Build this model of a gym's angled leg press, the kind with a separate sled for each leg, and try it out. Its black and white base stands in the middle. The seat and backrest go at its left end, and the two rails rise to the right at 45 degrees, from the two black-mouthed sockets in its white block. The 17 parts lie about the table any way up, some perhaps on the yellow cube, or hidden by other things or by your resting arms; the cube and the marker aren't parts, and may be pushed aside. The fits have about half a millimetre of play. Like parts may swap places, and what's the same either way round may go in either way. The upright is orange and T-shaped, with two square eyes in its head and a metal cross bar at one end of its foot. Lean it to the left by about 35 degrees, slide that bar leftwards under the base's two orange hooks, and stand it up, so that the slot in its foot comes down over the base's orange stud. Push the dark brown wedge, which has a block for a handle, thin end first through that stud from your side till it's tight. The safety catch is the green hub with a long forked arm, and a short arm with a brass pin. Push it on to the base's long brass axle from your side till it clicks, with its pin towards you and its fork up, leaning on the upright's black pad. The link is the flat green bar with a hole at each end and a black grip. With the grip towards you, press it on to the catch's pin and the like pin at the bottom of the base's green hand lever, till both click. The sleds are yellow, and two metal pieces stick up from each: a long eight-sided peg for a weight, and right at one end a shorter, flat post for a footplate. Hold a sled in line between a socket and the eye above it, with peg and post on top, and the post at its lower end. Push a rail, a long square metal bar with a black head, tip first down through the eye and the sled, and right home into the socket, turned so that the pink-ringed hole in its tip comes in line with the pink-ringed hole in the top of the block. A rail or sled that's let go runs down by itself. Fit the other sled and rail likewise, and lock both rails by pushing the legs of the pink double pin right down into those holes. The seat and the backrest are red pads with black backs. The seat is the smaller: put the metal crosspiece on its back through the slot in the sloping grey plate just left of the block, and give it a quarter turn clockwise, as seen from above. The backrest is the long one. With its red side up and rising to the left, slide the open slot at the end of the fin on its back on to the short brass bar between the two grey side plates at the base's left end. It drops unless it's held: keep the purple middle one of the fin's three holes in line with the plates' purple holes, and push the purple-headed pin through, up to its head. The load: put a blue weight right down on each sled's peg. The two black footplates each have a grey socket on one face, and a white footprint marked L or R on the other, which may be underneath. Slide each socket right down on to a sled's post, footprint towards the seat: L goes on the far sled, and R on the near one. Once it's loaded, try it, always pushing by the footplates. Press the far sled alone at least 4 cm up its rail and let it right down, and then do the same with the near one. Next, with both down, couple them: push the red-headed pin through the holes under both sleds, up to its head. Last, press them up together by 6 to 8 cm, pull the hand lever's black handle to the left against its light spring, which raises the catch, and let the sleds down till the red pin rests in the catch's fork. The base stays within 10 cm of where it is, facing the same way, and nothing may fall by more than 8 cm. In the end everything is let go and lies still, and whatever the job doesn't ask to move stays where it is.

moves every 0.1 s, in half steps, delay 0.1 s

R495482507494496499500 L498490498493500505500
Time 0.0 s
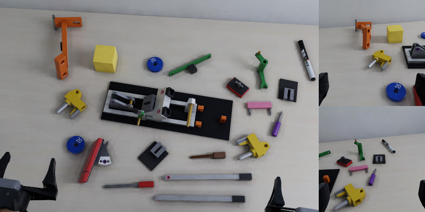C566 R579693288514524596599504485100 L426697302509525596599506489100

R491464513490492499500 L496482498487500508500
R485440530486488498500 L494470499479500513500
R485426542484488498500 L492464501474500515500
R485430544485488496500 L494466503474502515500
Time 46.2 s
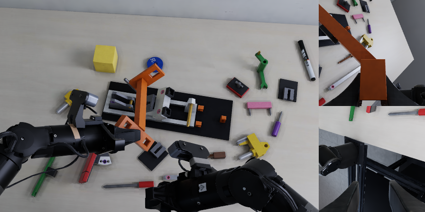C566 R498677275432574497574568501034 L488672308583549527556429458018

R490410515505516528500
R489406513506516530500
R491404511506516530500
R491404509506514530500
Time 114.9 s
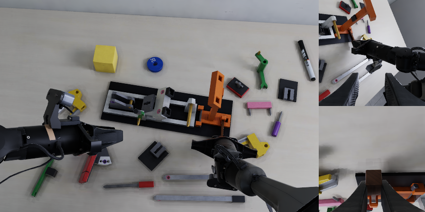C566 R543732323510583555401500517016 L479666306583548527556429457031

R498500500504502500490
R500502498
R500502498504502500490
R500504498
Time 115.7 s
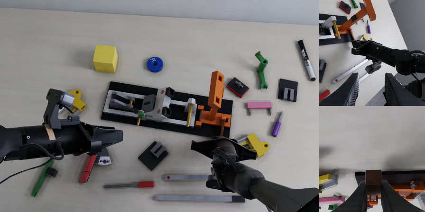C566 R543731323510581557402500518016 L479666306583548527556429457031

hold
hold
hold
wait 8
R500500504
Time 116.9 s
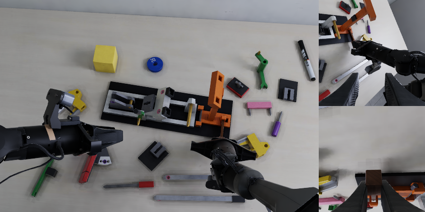C566 R543732322510581557402500518016 L479666306583548527556429457031

R501500506
R501500510
R499498512
R500498514
R500498516
R500498516
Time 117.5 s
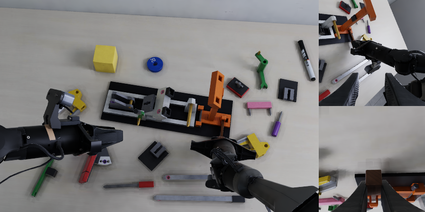C566 R543732323511581557402500518016 L479666306583548527556429457031

R500498516
R500498518
R501498522
R501498522498500502490
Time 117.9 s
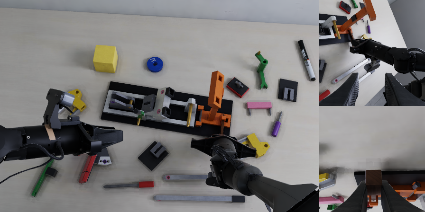C566 R543732325511581557402501518016 L479666306583548527556429457031

R501498522
R501498522496500502490
R501498522
R501498524496498502490
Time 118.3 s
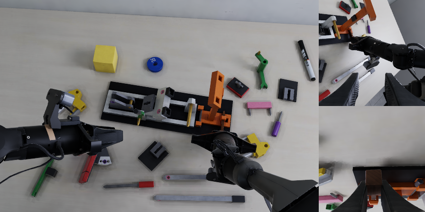C566 R544732327511582556402501518016 L479666306583548527556429457031

R501500522
R501500522496498504490
R501500522
R500500516
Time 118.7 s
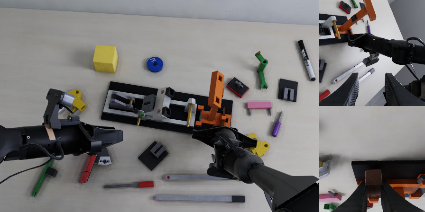C566 R544732330511583555402501518016 L479666306583548527556429457031

R500500500500500500490
hold
hold
hold
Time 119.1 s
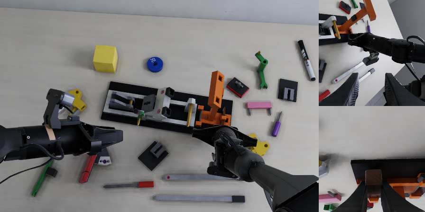C566 R544732330511583555402501518016 L479666306583548527556429457031

R500500502500500500514
R500500502500500500511
R500500500500498500508
hold
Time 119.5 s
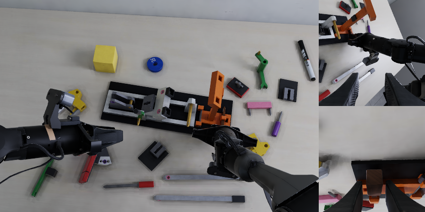C566 R544732330511583554402501518026 L479666306583548527556429457031

hold
hold
R497482490
R493464479
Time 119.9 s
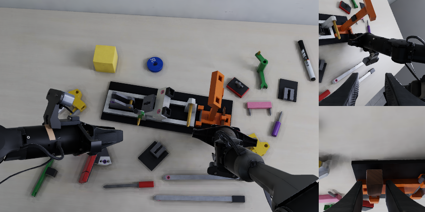C566 R544732330511583555402501518026 L479666306583548527556429457031

R503452471498506504500
R512446468499514510500
R529452470498524516500
R541456473499530522500
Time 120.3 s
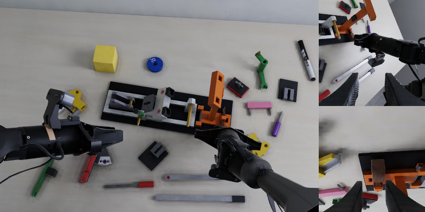C566 R545726326511584553403498523026 L479666306583548527556429457031

R549460474499536526514
R549460474500538530514
R540464477502538532507
R532466480502538532500
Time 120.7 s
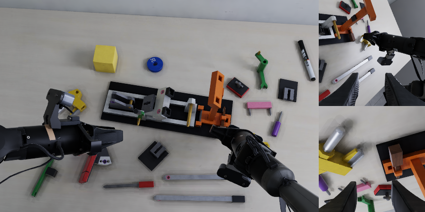C566 R553719322510586551410485542039 L479666306583548527556429457031

R520470485504536534500
R515470490504536534500
R507472495504536534500
R502472500504536534500
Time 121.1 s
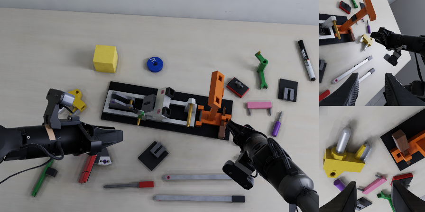C566 R557716320506587549425471560039 L479666306583548527556429457031

R498474504504536536500
R495472511504538536500
R496472521504538538500
R497470529504540536500
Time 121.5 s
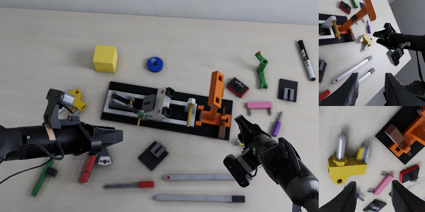C566 R558714319502588548444461573039 L479666306583548527556429457031

R502470534502540536500
R506474538500540534500
R513482541496540535500
R515486545494540533500
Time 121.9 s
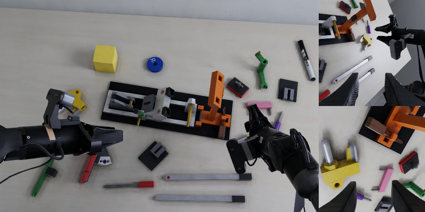C566 R559711323497588547469454583039 L479666306583548527556429457031

R520488550494538533500
R522488552496538533500
R529488557496536533500
R531488559496536535500
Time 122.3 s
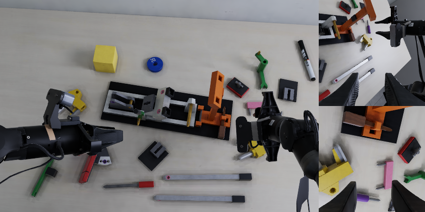C566 R563711330492590544497456590039 L479666306583548527556429457031

R536488564498534534500
R536488566498534536500
R537488572500532538500
R537488576500532538500
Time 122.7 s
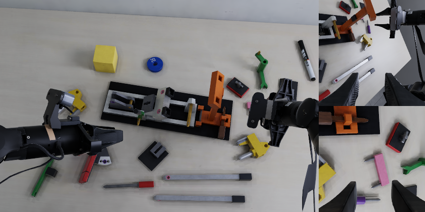C566 R570711339484589542524462589039 L479666306583548527556429457031

R536488582502530538500
R536490586505530540500
R533494591505528540500
R529498591505528540500
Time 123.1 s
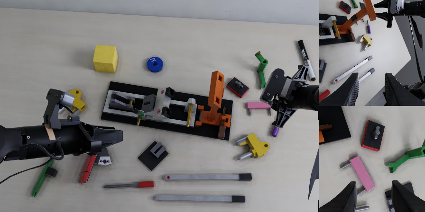C566 R576712351474586545547471583039 L479666306583548527556429457031

R518496568503520528500
R512502567503518528500
R509508573502518530500
R508506568501516528500
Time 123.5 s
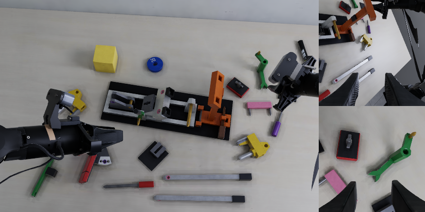C566 R580715363466581548560479577039 L479666306583548527556429457031

R505508562501516526500
R505506556501514524500
R502504552503512522500
R503498540502510516500
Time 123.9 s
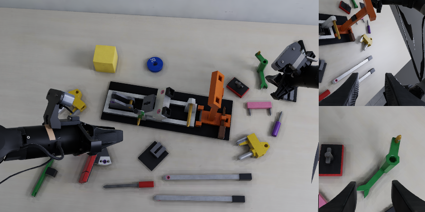C566 R581719371460577549568490572039 L479666306583548527556429457031

R502496534504508514500
R504494530504508514500
R504492530503508512500
R503492528503508512500
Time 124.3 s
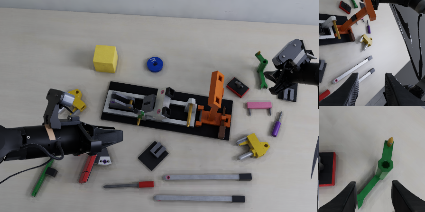C566 R581722375457575550572495570039 L479666306583548527556429457031

R503490526505506509500
R503490524505506509500
R503492524503506510500
R503490522503504508500
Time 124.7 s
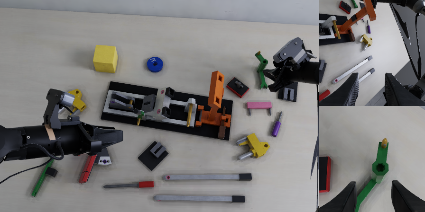C566 R581724378455574550574499568039 L479666306583548527556429457031

R502486518505504505500
R502482514505502505500
R503482512506502503500
R503482512506502503500
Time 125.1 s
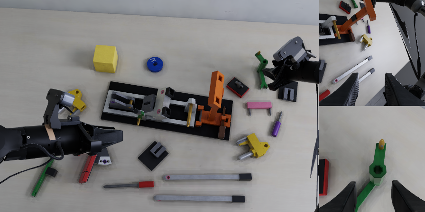C566 R581725379454573550574501567039 L479666306583548527556429457031

R503482512506502501500
R501484512504502502500
R501484510
R503484510506502501500
R503484510
R503484510
R503484510
R503484510
R503484510
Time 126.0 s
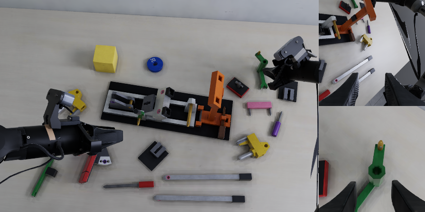C566 R581724379453572551574501567039 L479666306583548527556429457031

R503486510
R503486508
R503486508
R503486508
R503486508
R503486508
R503488508
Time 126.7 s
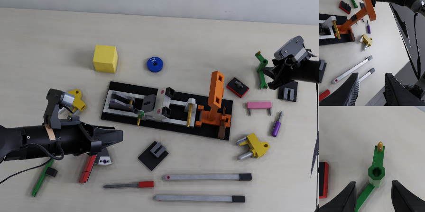C566 R581724379453572551575502566039 L479666306583548527556429457031

R503490506
R505490505
R505490505
R505490505
R505490505
R503490506
R503490506
R502490504
R502490502
R502490502
R502492502
R502492502
R502492502
R502492502
R500492502
R500492502
R500492502
R500492502
R500492502
R500494502
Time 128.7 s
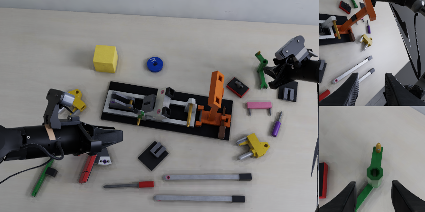C566 R581723380453571552575501566039 L479666306583548527556429457031

R500496502
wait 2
R493508509
R488518518
R488518516
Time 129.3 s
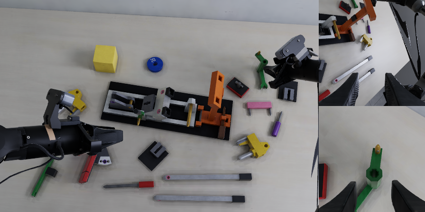C566 R582723380453571553575500566039 L479666306583548527556429457031

R486526516
R482530514
R483526510
R483526510
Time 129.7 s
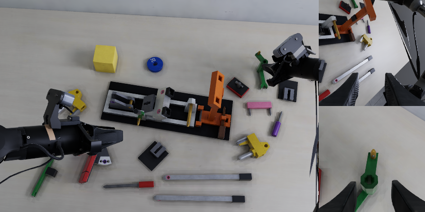C566 R581724383454571553575499566039 L479666306583548527556429457031

R485524510
R485524510
R485526510
R483526510
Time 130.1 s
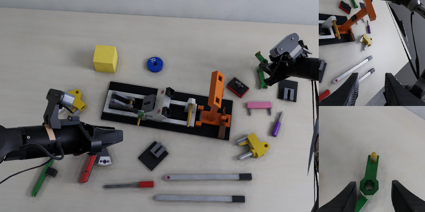C566 R580726384454571553575498567039 L479666306583548527556429457031

R483526508
R487522506
R490518503
R492514501496502504460
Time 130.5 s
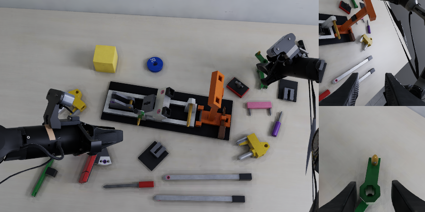C566 R578728385454571553575498567039 L479666306583548527556429457031

R492512501496502502460
R492514501496502502476
R492514499496502502481
R492514499496500502481
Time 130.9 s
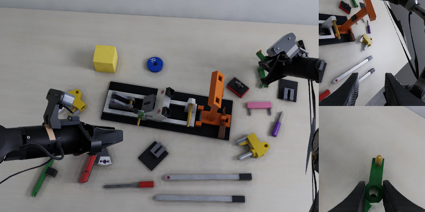C566 R578728386454571554575499566020 L479666306583548527556429457031

R492514499496500502481
R492514499
R492514499
R492514499
R492514499
R492514499
R492514499
R492514499
R494512497
R494512497
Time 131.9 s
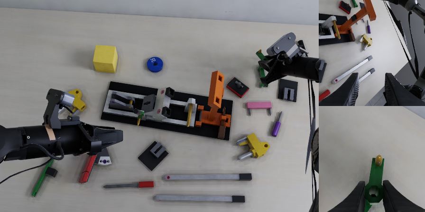C566 R578728386454570554576499566020 L479666306583548527556429457031

R496512496
R496512496
R494512497
R496512496
R496512496
R496512496
R494512497
R496512496
R496512496
R496512496
R496512496
R496512496
R496512496
R496510496
R496510496
R496510496
R498488498
R500464500500500500490
R493444479501494490490
R487426455500486480490
R482418436501482474490
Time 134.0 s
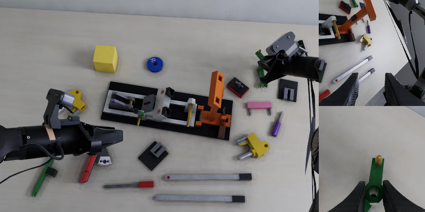C566 R577726385455572552575500566020 L479666306583548527556429457031

R481420426501480472490
R482430420501480472490
R491450443502486480490
R493456442502486480490
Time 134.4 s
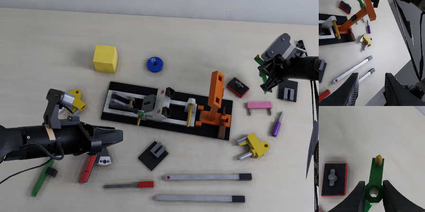C566 R573716374460579547568491573020 L479666306583548527556429457031

R492456432501484478490
R490452419501480472490
R493458442503484477490
R489462441503482477490
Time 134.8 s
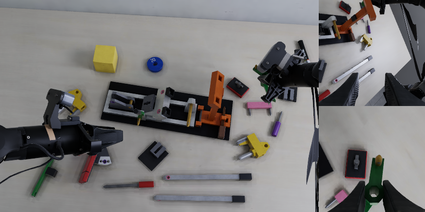C566 R571711363465583543560485579020 L479666306583548527556429457031

R486466431501480476490
R483466423501478474490
R479468422503476471490
R474474418503474471490
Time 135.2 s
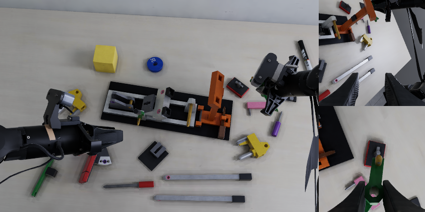C566 R567708353470588538549480585020 L479666306583548527556429457031

R479478428503476475490
R478482430505474473490
R475482428507470471490
R481484444507476477490
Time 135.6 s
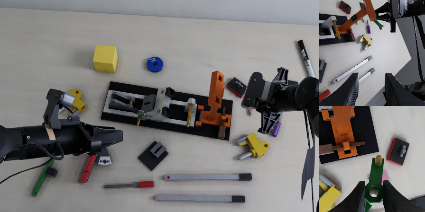C566 R562706340477591533533476591020 L479666306583548527556429457031

R479488442507472475490
R475490439507468475490
R484490454508476479490
R480492452508472479490
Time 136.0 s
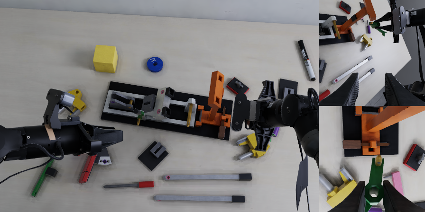C566 R556706330483594530514472595020 L479666306583548527556429457031

R476494448509468477490
R475496441511462473490
R473498439511460473490
R477500444513460472490
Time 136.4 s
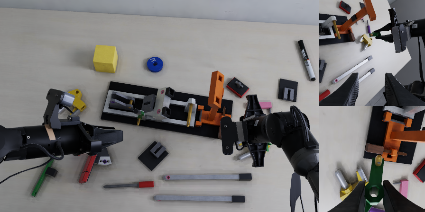C566 R551708320488595529492470595020 L479666306583548527556429457031

R478500450513460472490
R481500458513460472490
R481500462513460474490
R482498466515460476490
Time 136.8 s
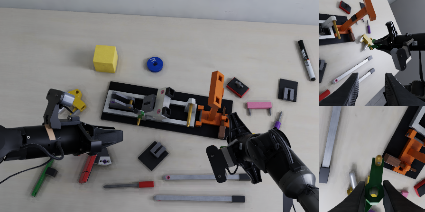C566 R546709311495595530465470589020 L479666306583548527556429457031

R480498470515460476490
R479498476515460476490
R478498481517460476490
R476498485517460476490
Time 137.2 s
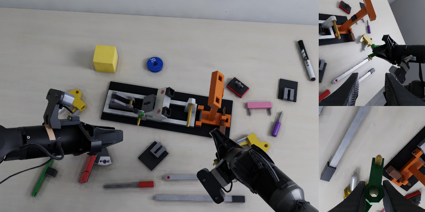C566 R541711305501594535441472576020 L479666306583548527556429457031

R472496487517460476490
R471496493517460476490
R471500497517460474490
R472508505517462470490
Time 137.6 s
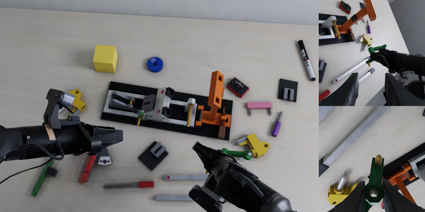C566 R535711303503590543422476557020 L479666306583548527556429457031

R473512509516464468490
R470514520518468466490
R467514528518470464490
R463516543520474461490
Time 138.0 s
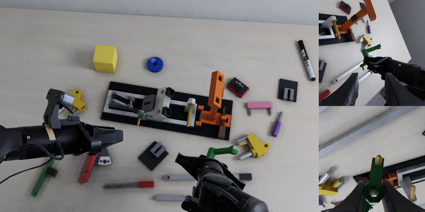C566 R529715303509586550408487538020 L479666306583548527556429457031

R462518551522476461490
R464518553522480465490
R467514548521484469490
R476506537516488478490
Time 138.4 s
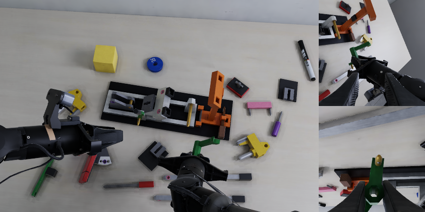C566 R523721309518579559403504524020 L479666306583548527556429457031

R481502530514492484490
R485500526514492486490
R485498526513492488490
R492492521511496491490
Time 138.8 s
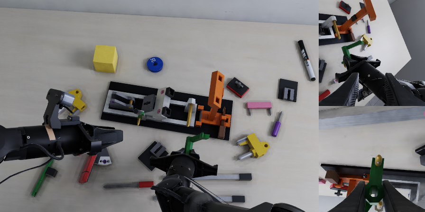C566 R519725313521574564402512518020 L479666306583548527556429457031

R497488523509498495490
R499488524507498495490
R501488524507498495490
R501486524508498497490
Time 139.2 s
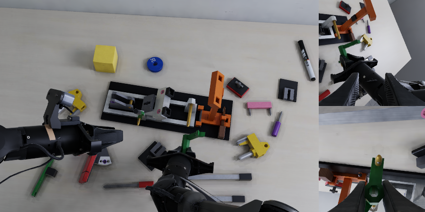C566 R517726314522572566402515516020 L479666306583548527556429457031

R505484528506500497490
R507484527
R507484523
R506486517
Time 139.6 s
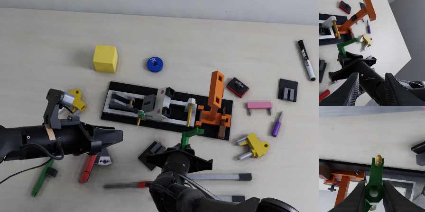C566 R517726316522571567402515517020 L479666306583548527556429457031

R506486513
R506486513
R504486514
R506486513
R506486513
R506486513
R504486514
R504486514
R503488512
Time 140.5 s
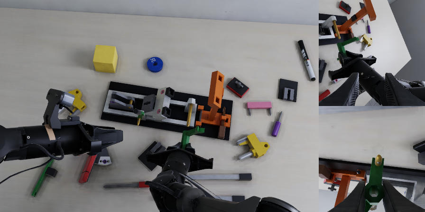C566 R517725317522571567403515517020 L479666306583548527556429457031

R503488510
R503490510
R503490510
R503490510
R503490508
R503490508
R503490508
R503490506
